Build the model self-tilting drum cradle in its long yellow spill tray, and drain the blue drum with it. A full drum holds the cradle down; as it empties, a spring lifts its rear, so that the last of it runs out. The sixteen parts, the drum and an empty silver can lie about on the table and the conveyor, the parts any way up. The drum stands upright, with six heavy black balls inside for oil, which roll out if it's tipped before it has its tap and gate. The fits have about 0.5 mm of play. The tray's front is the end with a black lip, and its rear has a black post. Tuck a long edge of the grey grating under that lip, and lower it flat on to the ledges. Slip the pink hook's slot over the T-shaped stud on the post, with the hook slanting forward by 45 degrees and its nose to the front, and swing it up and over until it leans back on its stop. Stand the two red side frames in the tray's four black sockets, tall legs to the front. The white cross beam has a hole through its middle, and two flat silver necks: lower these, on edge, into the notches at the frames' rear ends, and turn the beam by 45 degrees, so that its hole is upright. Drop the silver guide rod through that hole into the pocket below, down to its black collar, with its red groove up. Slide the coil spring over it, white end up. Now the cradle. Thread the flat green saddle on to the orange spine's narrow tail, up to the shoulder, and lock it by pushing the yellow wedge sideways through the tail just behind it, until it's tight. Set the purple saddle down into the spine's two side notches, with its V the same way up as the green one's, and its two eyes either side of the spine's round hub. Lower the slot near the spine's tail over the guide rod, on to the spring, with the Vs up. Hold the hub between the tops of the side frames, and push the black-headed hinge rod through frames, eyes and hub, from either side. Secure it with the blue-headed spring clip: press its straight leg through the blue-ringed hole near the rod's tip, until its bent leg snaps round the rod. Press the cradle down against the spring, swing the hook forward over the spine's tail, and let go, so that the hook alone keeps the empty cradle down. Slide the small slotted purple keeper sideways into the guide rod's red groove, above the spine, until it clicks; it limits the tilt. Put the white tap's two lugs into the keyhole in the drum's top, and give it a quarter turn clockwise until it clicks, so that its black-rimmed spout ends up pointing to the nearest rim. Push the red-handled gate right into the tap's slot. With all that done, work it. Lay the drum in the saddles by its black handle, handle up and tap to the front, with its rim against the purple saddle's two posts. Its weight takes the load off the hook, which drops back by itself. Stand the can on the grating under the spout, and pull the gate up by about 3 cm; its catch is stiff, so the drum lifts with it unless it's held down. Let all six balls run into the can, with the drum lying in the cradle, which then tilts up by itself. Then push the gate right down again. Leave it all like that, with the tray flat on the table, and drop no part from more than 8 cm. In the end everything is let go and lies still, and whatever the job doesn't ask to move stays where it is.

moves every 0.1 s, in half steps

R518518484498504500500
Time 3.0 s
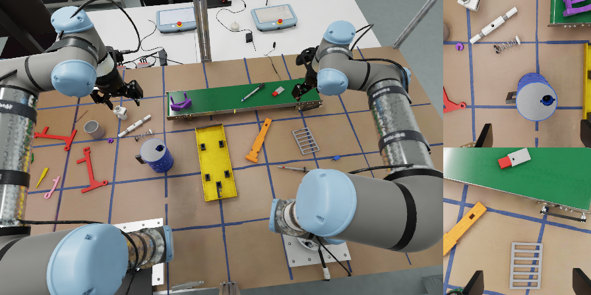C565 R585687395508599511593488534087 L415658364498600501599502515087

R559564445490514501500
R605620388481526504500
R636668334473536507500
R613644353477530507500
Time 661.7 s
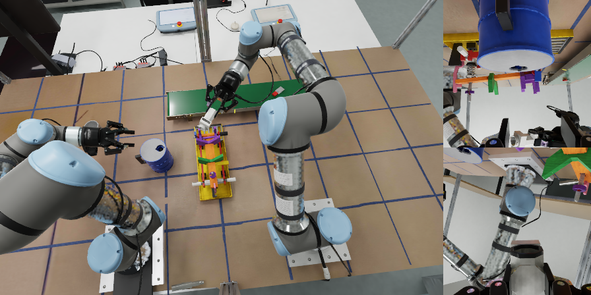C565 R486674364456514411588527461033 L411694353592538513487500599056

R420592381586420456490
R413588407596426458490
R404576432602436460490
R395558455603446466490
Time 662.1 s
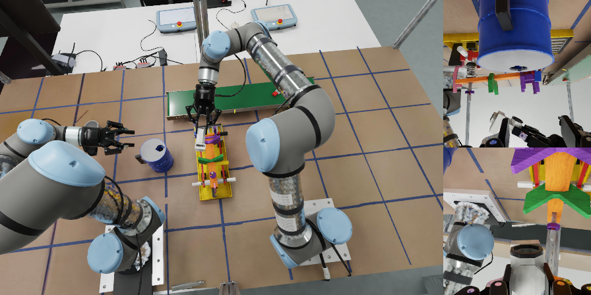C565 R476685351491552415598517501033 L411694353592538513487500599056

R388538474600458476490
R389520486591470483490
R400504494576478491490
R422496496557486495490
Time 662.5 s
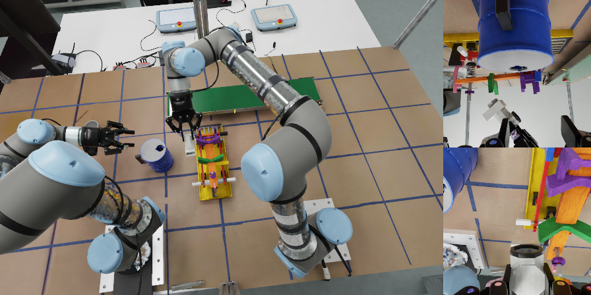C565 R464689349508580441598505520033 L411694353592538513487500599056

R448494498536492499490
R468494498522496499490
R484496500512498500490
R492498501
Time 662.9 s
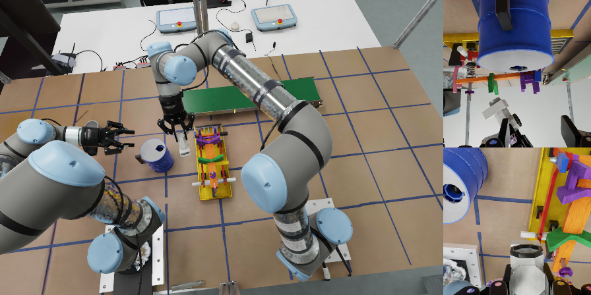C565 R459688348510587451597501523033 L411694353592538513487500599056

R496500500
hold
hold
hold
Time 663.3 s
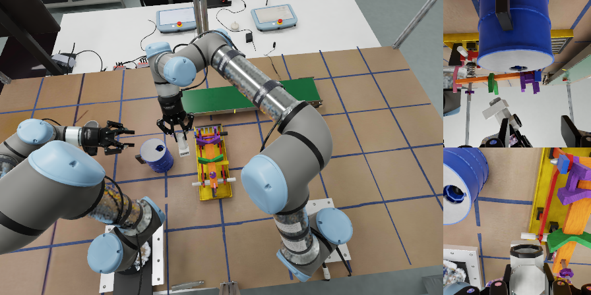C565 R458688348511587452597501523033 L411694353592538513487500599056

hold
R494504503502500500490
R477512507514498502490
R450522514530496502490
R417530518548496506490
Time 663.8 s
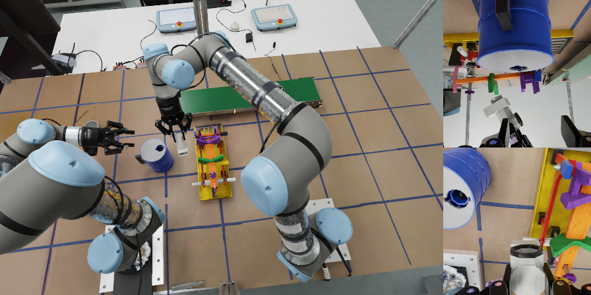C565 R456690349510590457597500524033 L411694353592538513487500599056

R388528522561496510490
R369520520569500515490
R361508517570502519490
R368498510564504520490
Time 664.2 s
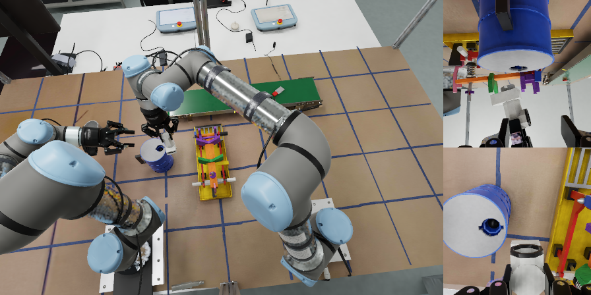C565 R443693351507598479597498525033 L411694353592538513487500599056

R395492505550504518490
R427490501533504512490
R458492501519502508490
R478496499510502503490
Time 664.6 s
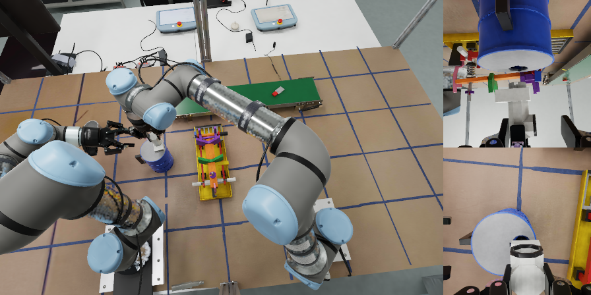C565 R431692352500600499597500523033 L411694353592538513487500599056

R490498501
R496500500
hold
hold
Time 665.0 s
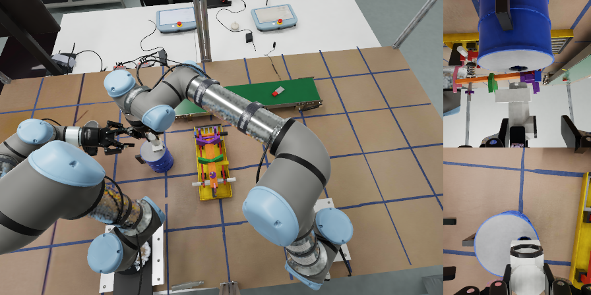C565 R430692352500600501597500523033 L411694353592538513487500599056

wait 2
R500506502
R500510502
R500512502
R500516500
R502516500
R502516500
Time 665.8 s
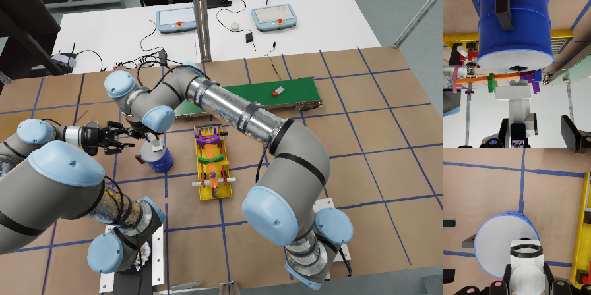C565 R430693352500600501597500523033 L411694353592538513487500599056

R502516500
R502514500
R502514500
R502514500
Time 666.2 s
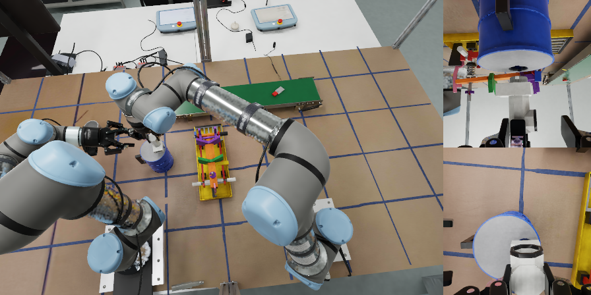C565 R430694352500600501597500523033 L411694353592538513487500599056

R502512500
R502512500
R502512500
R502512500
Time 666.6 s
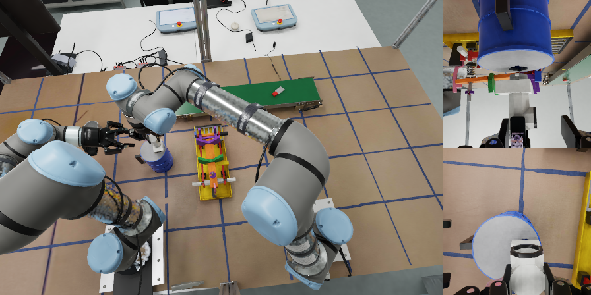C565 R430695352500600501597500523033 L411694353592538513487500599056

R502512500
R502512500
R502512500
R502512500
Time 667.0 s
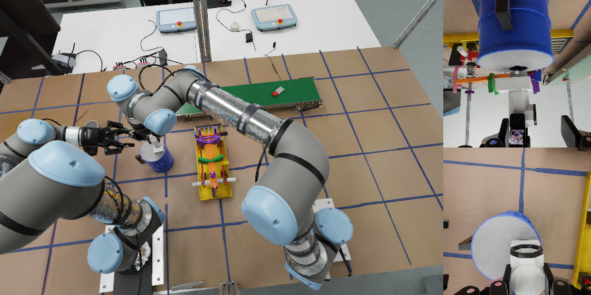C565 R430696352500600501597500523033 L411694353592538513487500599056

R502510500
R502508500
R502506500
R502504500
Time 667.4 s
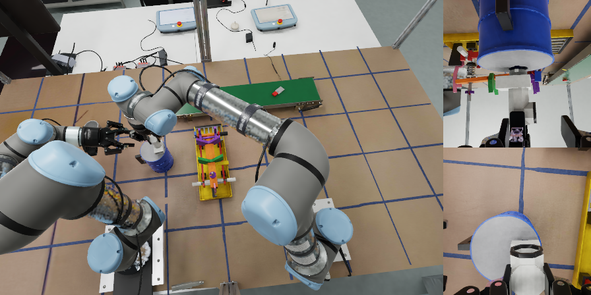C565 R430697352500600501597500523033 L411694353592538513487500599056

hold
hold
hold
hold
hold
hold
hold
R498500500
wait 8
R500502500
R500504500
R500506500
R500506500
R500508500
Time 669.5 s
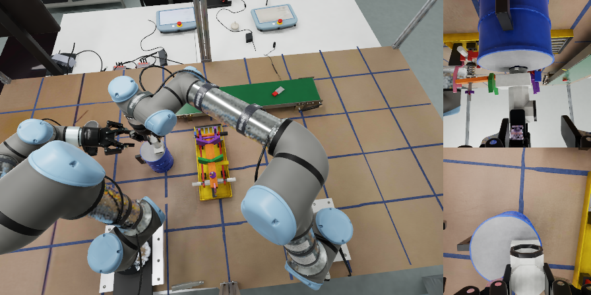C565 R430698352500600501597500523033 L411694353592538513487500599056

R500508500
R500508500
R500508500
R502508500
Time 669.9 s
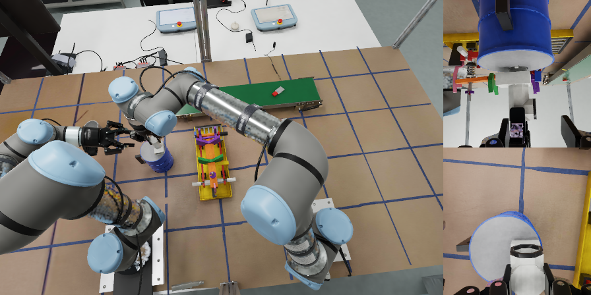C565 R430698352500600501597500523033 L411694353592538513487500599056

R502506500
R502506500
hold
hold
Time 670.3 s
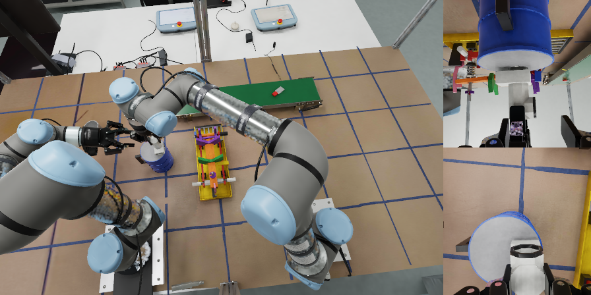C565 R430699352500600501597500523033 L411694353592538513487500599056

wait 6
R500500500502500502490
R500502500
hold
R500502500
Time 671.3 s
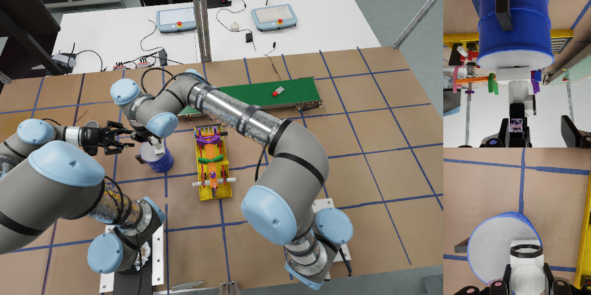C565 R430700352499600501597500523033 L411694353592538513487500599056

hold
R502502500
R502502500500506502490
R502502500500510502490
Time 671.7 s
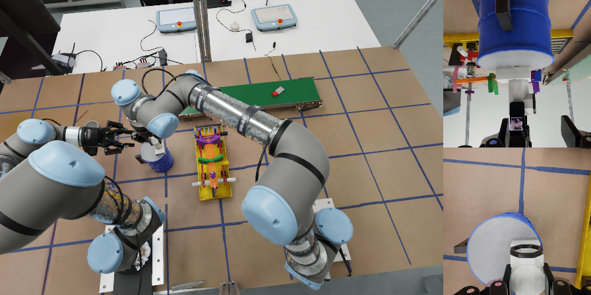C565 R430700352499600501598501522033 L411694353592538513487500599056

R500502500500528502490
R500500500500542500490
R500500498500556500490
R500500498500564500490
